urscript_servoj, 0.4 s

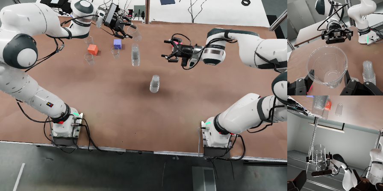R joints 45 -14 -15 -151 118 119 20, 374 -100 368, 15 99 -5, -96 13 -25, 89. L joints -26 1 0 -120 -78 114 135, 456 83 398, -16 -91 -38, -90 29 -31, 62. Camera -266 -20 1124, 39 1 -92, 7 -100 1
servoj([0.7855, -0.2419, -0.2648, -2.6291, 2.0560, 2.0807, 0.3518]) # right
rq_move(1) # right
servoj([-0.4460, 0.0158, -0.0034, -2.1028, -1.3536, 1.9911, 2.3570]) # left
rq_move(78) # left

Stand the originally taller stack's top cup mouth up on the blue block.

servoj([0.7621, -0.2559, -0.2756, -2.6397, 1.9962, 2.0394, 0.0429]) # right
rq_move(0) # right
servoj([-0.4092, 0.0807, 0.0378, -2.0426, -1.2529, 1.9939, 2.2690]) # left
